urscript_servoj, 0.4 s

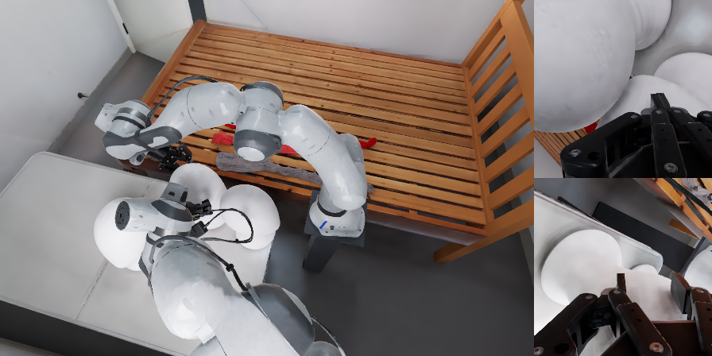R joints 11 41 -10 -74 2 75 -118, 546 -267 401, -64 -8 -76, -65 -48 59, 45. L joints -10 15 -25 -120 -38 128 43, 413 -119 400, -30 -48 -82, 69 48 -54, 0. Camera 117 213 1290, 13 -50 -86, -97 -26 0
servoj([0.1881, 0.7084, -0.1666, -1.2951, 0.0377, 1.3030, -2.0610]) # right
rq_move(123) # right
servoj([-0.1744, 0.2604, -0.4440, -2.0928, -0.6553, 2.2417, 0.7583]) # left
rq_move(255) # left

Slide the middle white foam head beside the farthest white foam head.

servoj([0.1893, 0.7353, -0.1570, -1.2407, 0.1200, 1.2489, -1.9654]) # right
rq_move(124) # right
servoj([-0.1515, 0.2672, -0.4157, -2.0368, -0.5657, 2.1755, 0.8171]) # left
